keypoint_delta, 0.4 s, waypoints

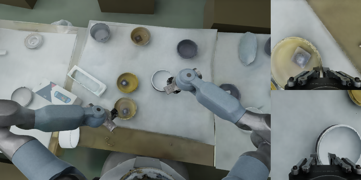R 149 1042 349, -12 97 22, -47 -25 84, 27. L -166 1102 193, 19 96 18, -69 26 -67, 8. Camera 1132, -5 95 31, 100 5 0

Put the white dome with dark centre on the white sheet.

R500501499502500497498498504 L497505501486505485514494512
